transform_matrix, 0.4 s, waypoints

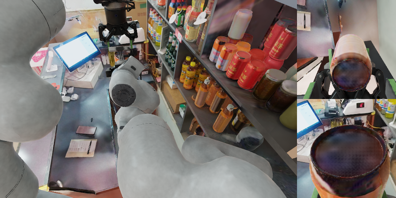R 508 -38 682, 92 -9 -38, -9 -100 1, 65. L 504 -40 781, 0 0 -100, -9 -100 0, 87. Camera -129 6 1144, 65 -18 -74, -26 -97 0
right matrix: 0.375 -0.091 0.922 0.508 -0.029 -0.996 -0.087 -0.038 0.926 0.006 -0.376 0.682; gripper: 0.065
left matrix: 0.996 -0.087 -0.003 0.504 -0.087 -0.996 -0.001 -0.040 -0.003 0.001 -1.000 0.781; gripper: 0.087

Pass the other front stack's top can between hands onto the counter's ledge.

right matrix: 0.376 -0.094 0.922 0.508 -0.028 -0.996 -0.089 -0.039 0.926 0.008 -0.377 0.681; gripper: 0.045
left matrix: 0.996 -0.086 -0.002 0.501 -0.086 -0.996 0.000 -0.038 -0.002 0.001 -1.000 0.732
